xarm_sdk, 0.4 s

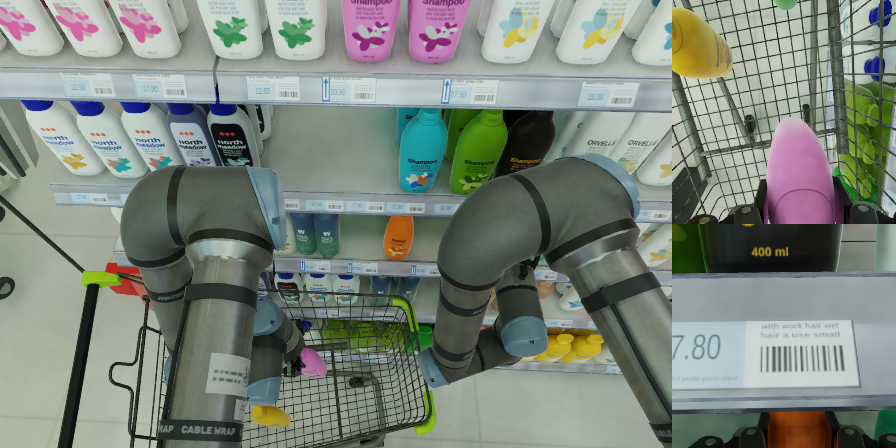R 643 -304 -89, 100 -1 -7, -1 -100 0, 37. L 387 133 -425, 3 -16 -99, 100 -1 3, 44. Camera 72 1 749, 52 5 -85, 5 -100 -2
right.set_servo_cartesian([643.1, -304.2, -89.1, -177.4, -85.8, -3.3])
right.set_gripper_position(355)
left.set_servo_cartesian([387.5, 133.0, -424.8, 178.4, 9.5, 89.4])
left.set_gripper_position(428)

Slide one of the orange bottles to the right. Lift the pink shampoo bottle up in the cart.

right.set_servo_cartesian([641.3, -318.0, -99.7, -177.4, -86.1, -2.8])
right.set_gripper_position(511)
left.set_servo_cartesian([389.3, 135.4, -388.0, 178.1, 9.5, 89.3])
left.set_gripper_position(46)
